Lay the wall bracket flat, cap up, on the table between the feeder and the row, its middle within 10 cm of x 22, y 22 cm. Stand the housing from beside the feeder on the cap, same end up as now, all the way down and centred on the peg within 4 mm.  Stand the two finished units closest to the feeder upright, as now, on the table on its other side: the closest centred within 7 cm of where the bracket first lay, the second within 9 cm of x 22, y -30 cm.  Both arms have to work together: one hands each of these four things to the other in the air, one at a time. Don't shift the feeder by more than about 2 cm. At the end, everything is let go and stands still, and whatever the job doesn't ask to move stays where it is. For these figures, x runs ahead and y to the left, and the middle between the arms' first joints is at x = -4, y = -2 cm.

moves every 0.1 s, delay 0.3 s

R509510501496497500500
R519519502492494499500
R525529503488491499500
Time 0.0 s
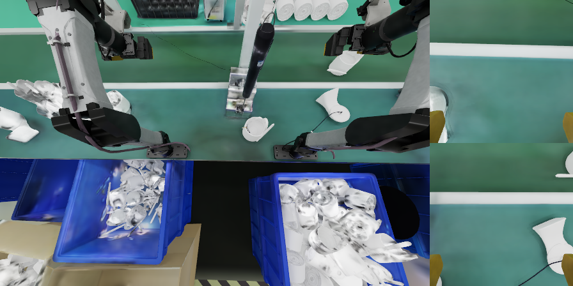C574 R607596360501586552600498501094 L426596363503587549600499497094

R525532504487488499500
R524531504488487500500
R524530504489487500500
R524530503489487500500
R524531503488487500500
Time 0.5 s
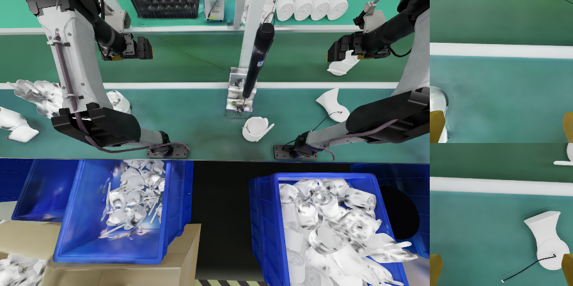C574 R616605362500592540600497506094 L426596363503587549600499497094

R525531502488487500500
R526530502489488499500
R528528502490488498500
R529527502491489497500
R531528503491489496500
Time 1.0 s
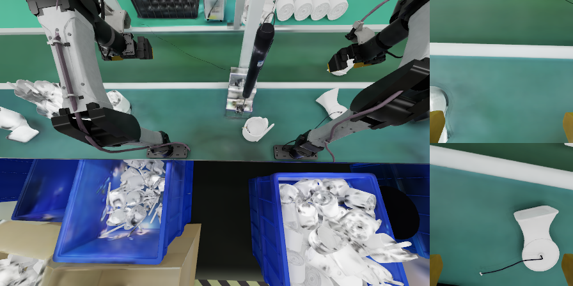C574 R626619363495597522598500519094 L426596363503587549600499497094

R532528504492490496500
R523517504495492496500
R521515503497493497500
R520513504498494497500
R521516503497495497500
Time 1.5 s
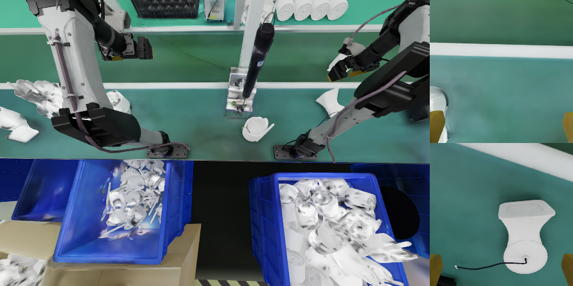C574 R635634363494600506595504531094 L426596363503587549600499497094

R516512503498496498500
R511510502499497498500
R508509502
R506512501
R504514499
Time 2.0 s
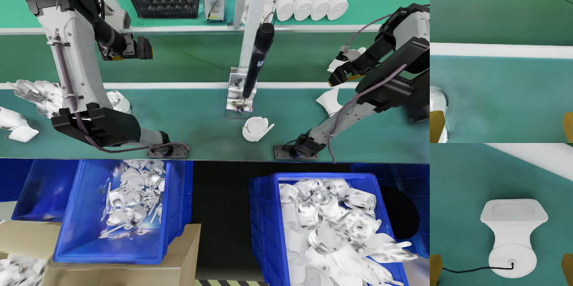C574 R640640364496600501593504536094 L426596363503587549600499497094

R504513499
R505512499
R505512499
R505512499
R504509499
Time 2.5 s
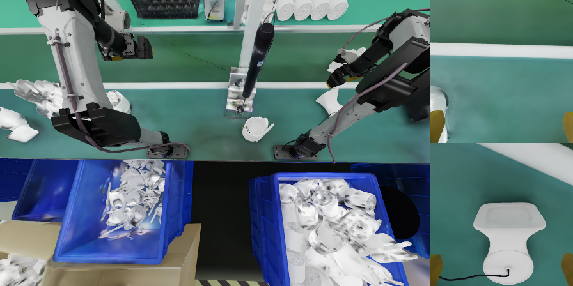C574 R641643364497600501593502538094 L426596363503587549600499497094

R504506499
R504504499
R504504499
R504504500
R503503500
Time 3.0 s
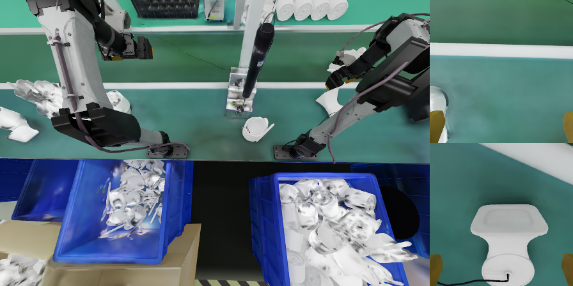C574 R641646364497600501593503538094 L426596363503587549600499497094

R501502500
hold
hold
hold
R501505502
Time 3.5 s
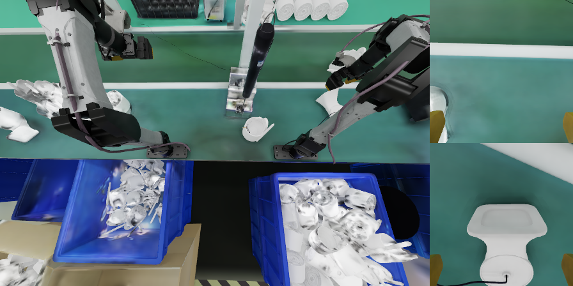C574 R642647364497600501593503538094 L426596363503587549600499497094

R501509503
R501513504500499500500
R501515503
R500510502
R499505501
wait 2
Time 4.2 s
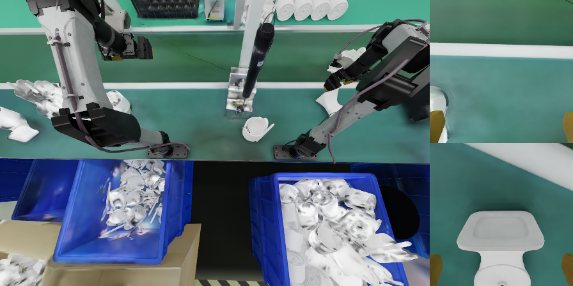C574 R643651366497600502592502538094 L426596363503587549600499497094

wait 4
R499503501
R499506501
R499510500
R498512498
R498517498
R498519498
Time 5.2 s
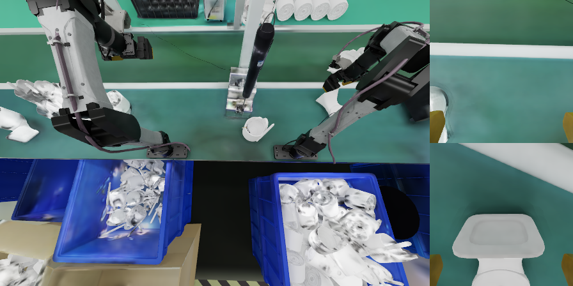C574 R644652366498600502592502538094 L426596363503587549600499497094

R498519498
R498516498
R498512499
R498510499
R498510499
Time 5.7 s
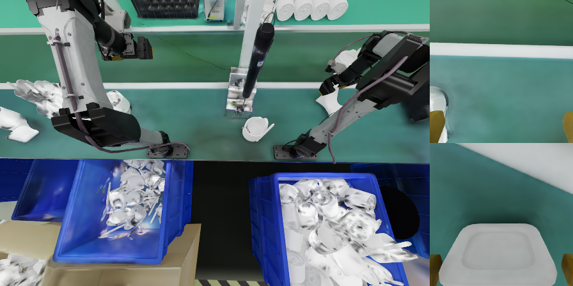C574 R644659366497600502592502538094 L426596363503587549600499497094

R498510498
R498510498
R498507498
R498503499
R499501499
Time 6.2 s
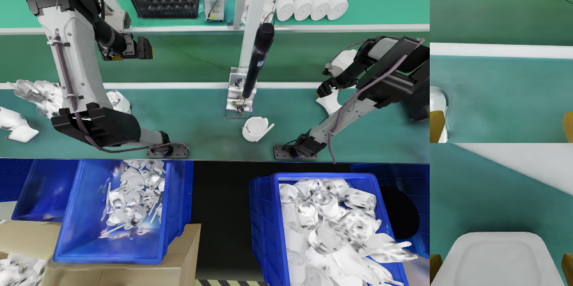C574 R643664366497600502592502538094 L426596363503587549600499497094

R499501499500500500476
R499501500500500500476
R499501500500500500483
R499502499500500500483
R499502499500500500483
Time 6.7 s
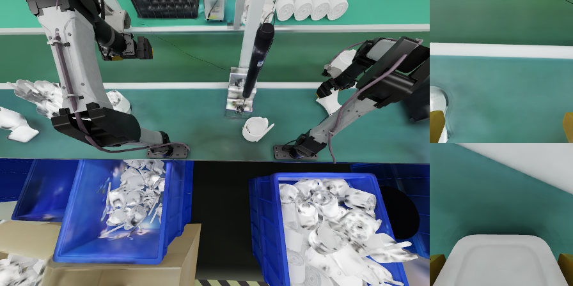C574 R643665366497600501592502538088 L426596363503587549600499497094

hold
R499501499
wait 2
R499502499
R499501499
R499501499
R500487502
R500472505500499500490
R502464509501498499490
R495459512503494497490
R483459509503489497490
R475460504503487498490
R472456503506485496490
R470457500506484496490
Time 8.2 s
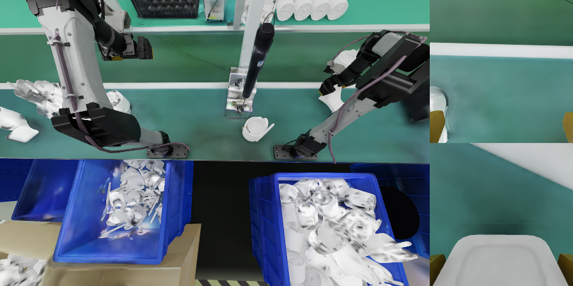C574 R641659365495600497591506540088 L426596363503587549600499497094

R476467498505488497490
R473475492503487498490
R469477488501486498490
R474478490502488498490
R472476490503487498490
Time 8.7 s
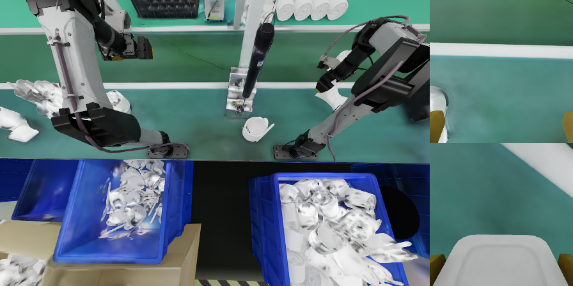C574 R630649365496600498583505556088 L426596363503587549600499497094

R470476486503485498490
R474480488502487499490
R473478488504486498490
R470479485503485498490
R474481486503487499490
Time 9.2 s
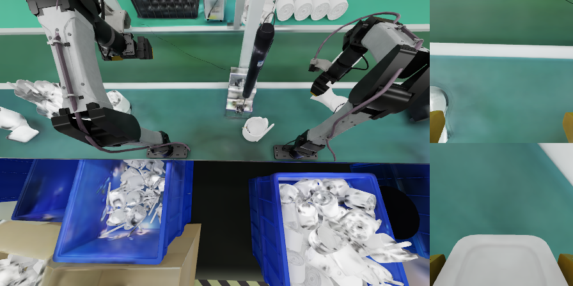C574 R618645359497600495571506570088 L426596363503587549600499497094

R474480486504487499490
R470480484504485499490
R474483486503487499490
R474481486505486498490 L508507495497499498500
R471480484505485499490 L516514490494498497500
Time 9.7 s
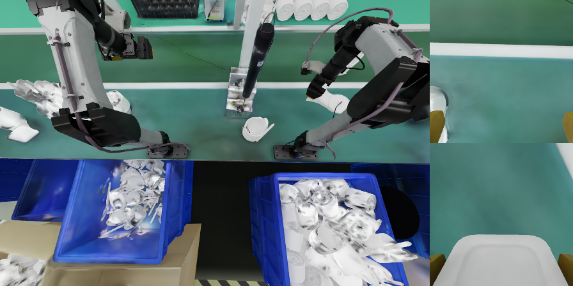C574 R607640354498600496558504581088 L426596363503587549600499497094

R464478480506481499490 L522519485491497496500
R463476481508481499490 L523519482491496496500
R464477480508481500490 L522517481492495496500
R465478480508481500490 L522516480492495497500
R465479479508481501490 L522515479492495498500
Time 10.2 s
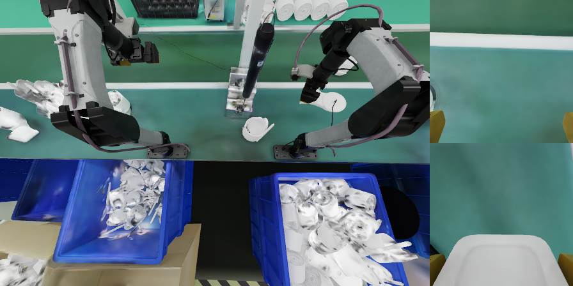C574 R594635348499600500538500593088 L432602361507591542600494497094

R465479479508481501490 L522516479492495498500
R465479477508482502490 L521515479493496499500
R466480477508483502490 L521514478493496499500
R468480476508483503490 L522512478494496499500
R469479476508484503490 L523512478494496499500
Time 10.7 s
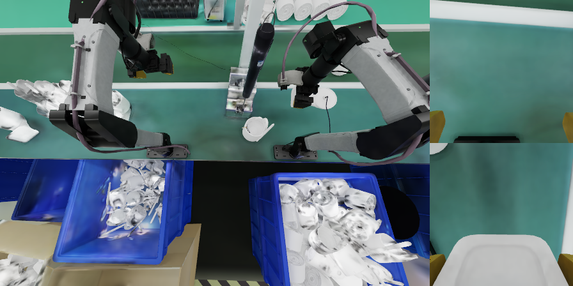C574 R577628340497600509508492599088 L443610355510595529599489500094

R469479475508484504490 L524510478495497500500
R469478475507484505490 L524508478496497500500
R469478475507485505490 L524506479497497499500
R469477475506485505490 L524504480498496499500
R469479475506485505490 L526502481499496498500
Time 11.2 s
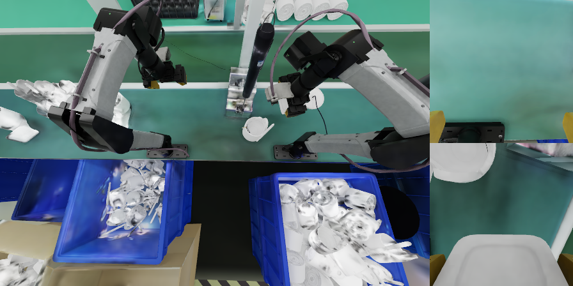C574 R563624329491599512478486597088 L454617347512597519599487501094

R469480475505486505490 L527500482500496497500
R468484475503487503490 L527498483501495496500
R468487475502487501490 L527497484502495495500
R468492475502489499490 L528497483501496495500
R468495475502489499490 L527497481500497495500
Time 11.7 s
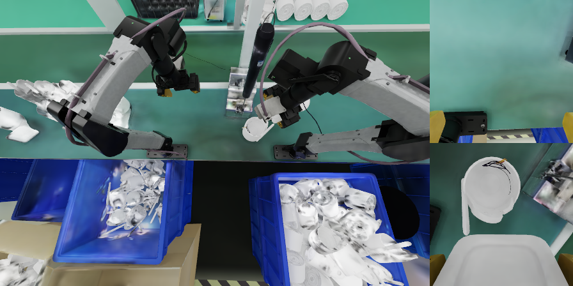C574 R549621316486598512452483586088 L467619340515598515599485500094

R468496477502490498490 L527497481499497495500
R467498478502491498490 L527499480497498497500
R466500479503491499490 L527500479495499498500
R466502479503491499490 L528501480494500498500
R465504480502490499490 L527502478493502500500
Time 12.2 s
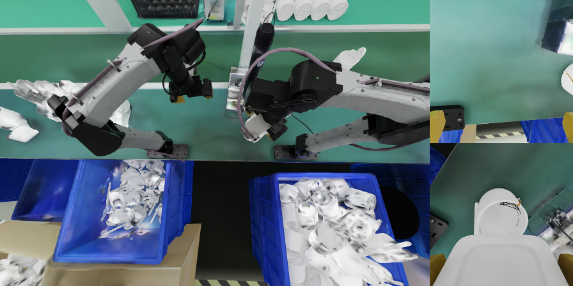C574 R536623303491599509433488573088 L480619333520597514598480499094

R464505480502489500490 L527501476493503500500
R464506480502488500490 L527501475493504501500
R464507481501486500490 L524502473492505503500
R463509482500485501490 L522503471491505504500
R463510483500484501490 L520505471491505505500
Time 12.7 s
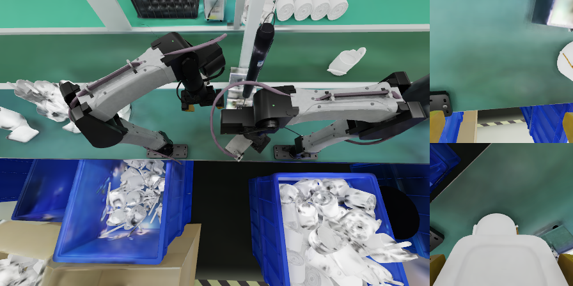C574 R524631293499600509421494561088 L490622324518598505598483496094

R463510483499482501490 L518506470491506506500
R462510483498481502490 L516506469491506507500
R472503487498486503490 L512502478494504504500
R475502489497486503490 L508503480495503504500
R474501489497486504490 L504503481496502504500
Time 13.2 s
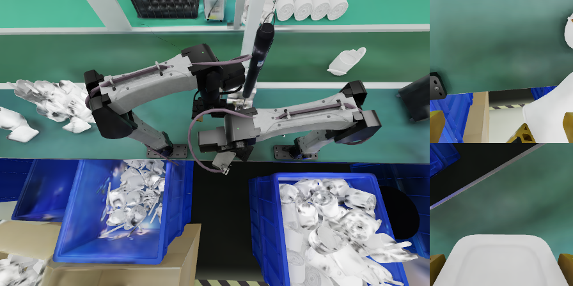C574 R511640286502600509411498545088 L498627313508599493599492488094

R471502488496486504490 L503505480495503505500
R480499490497489503490 L503503486496501504500
R481497491497490504490 L500505491497500503500
R481495492497491505490 L499506493
R480495492497491505490 L497507493498500502500
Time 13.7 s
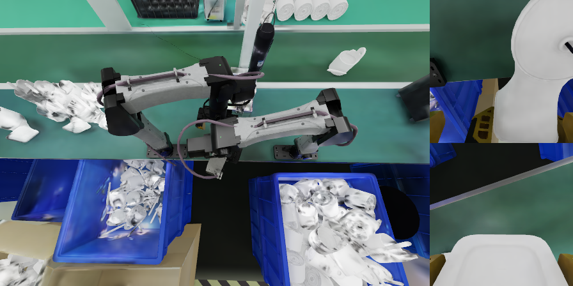C574 R503647283502600508405499530088 L500630305499599486599499483094

R483495492497492504490 L496508493498500502500
R484495492497493504490 L497507494
R484494493497494504490 L497507494498500501500
R484494493497494504490 L496505494
R483494493497494504490 L496505494498501501500
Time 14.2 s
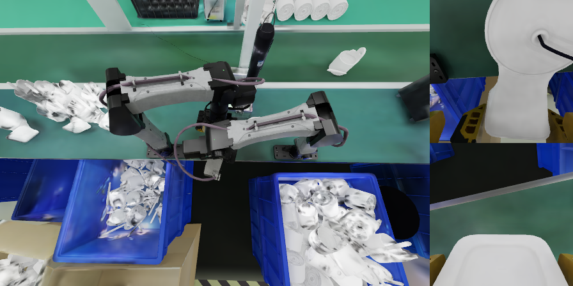C574 R499649282501600506402500521088 L499633304496599485599502483094

R486492494497496504490 L498503494
R488491495498497504490 L499501495
R490489495498498505490 L500500496
R490489496498499505490 L500500496
R491489496498499504490 L500500496
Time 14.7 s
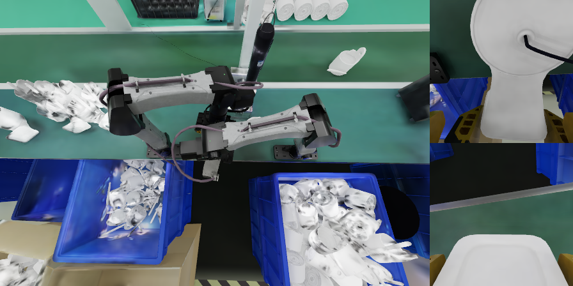C574 R497651281501600504401500515088 L497635303493598484598504483094

R492489496498499504490 L500500496
R493491496498499503490 L499500497
R497494497 L499499498
R499496498
R500498499
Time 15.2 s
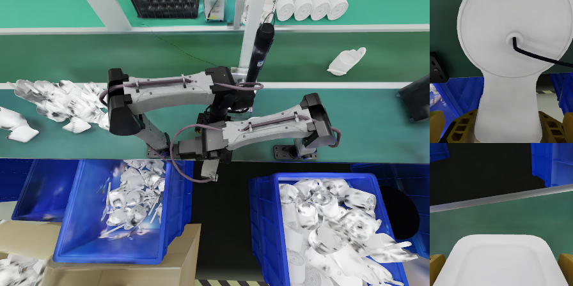C574 R495650280498600503401498514088 L498635302493598483598504482094

hold
hold
hold
hold
hold
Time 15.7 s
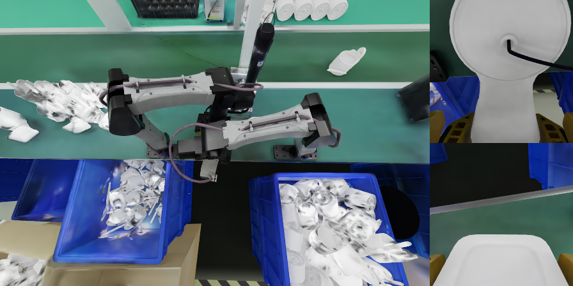C574 R494649279497600502401496514088 L497635302493598482598503482094

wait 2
L501507500
L501515499
L500520499499502501500
L499521498
L499514499
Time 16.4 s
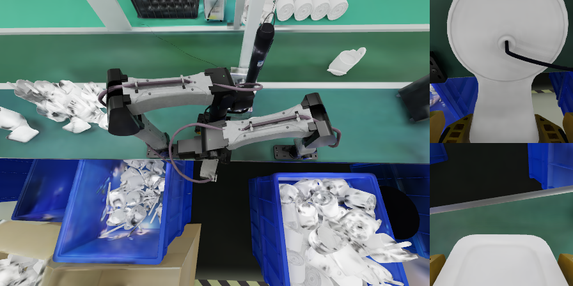C574 R494649279496600502401496514088 L498636302495598483598502482094

L499508499
L500504499
L501503500
L501503500
L501503500
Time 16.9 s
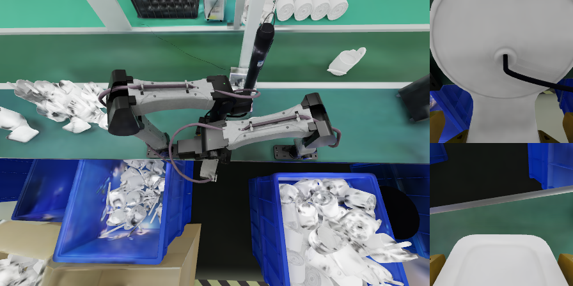C574 R494649279496600502401496514088 L498641301495598483598502482094

L500503500
L500503500
L500506499
L500509499
L498512498
L497512497
L497512497
L497511497
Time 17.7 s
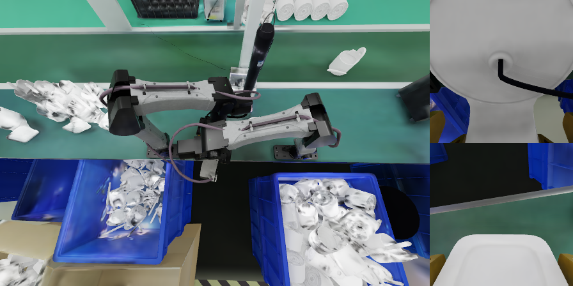C574 R494649279496600502401496514088 L498643301495598482598502481094

L497510497
L497509497
L498509498
L498507498
L498505499
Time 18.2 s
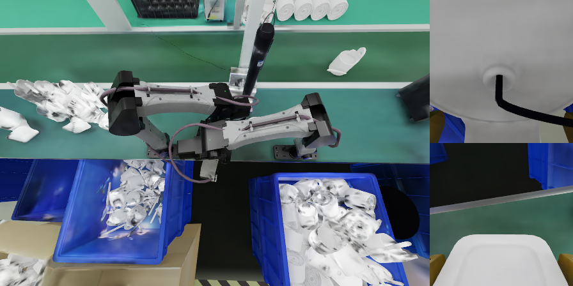C574 R494649279496600502401496514088 L497648300494598482598502479094

L498502499
hold
hold
L499502500500498501460
L499502500500499501460
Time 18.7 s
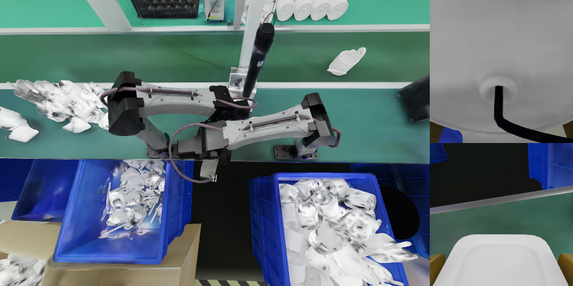C574 R494649279496600502401496514088 L497650300494598482598502479094

L500501500500499501471
L500502500500499501479
L500502500500499501479
L500501500501500501480
hold
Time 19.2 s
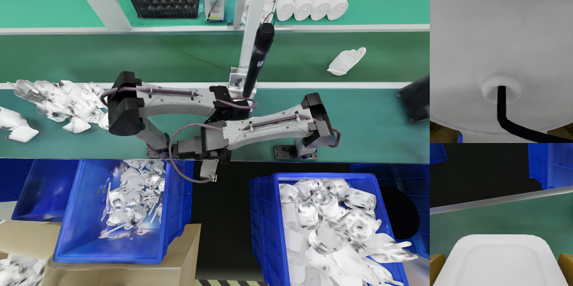C574 R494649279497600502401496514088 L497650299494598482598502480066

hold
hold
hold
R500500501501500500514
R500500501501500500507
R500500501501500500506
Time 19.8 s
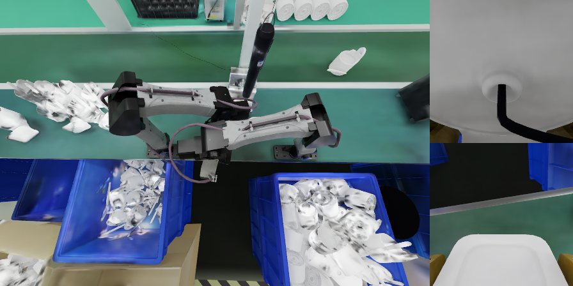C574 R494649279497600501401496514088 L497650299494598481598502481065

L501498502
L501497501
L501497501
L501497501
L501497500
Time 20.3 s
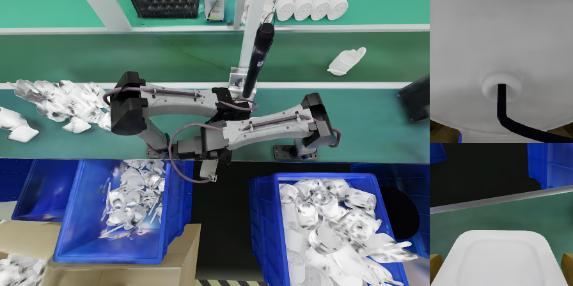C574 R493649279496600502401496514093 L497651299492598482598505480065

R495492494 L501497501
R490483489 L501497500
R487478484 L501497500
R490484483 L501497500
R493487484500503499500
R495487484500503498500
R502494489500511501460 L492500511498506498490
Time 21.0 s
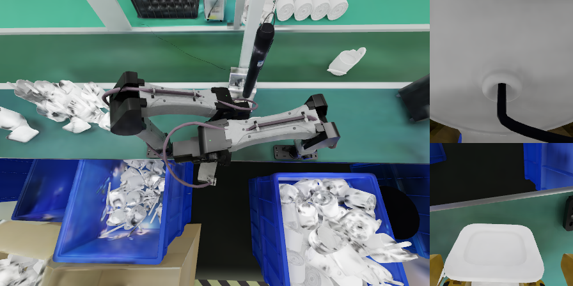C574 R492639276494600502401494511093 L497651299492598482598504480065

R508502494501518503460 L484500521497512497490
R518507498501524504469 L477502530497518497490
R522501500501527507488 L473504532497523497490
R524497501501528508494 L472505532498525499490
R524497502501529508500 L472505533498526500490
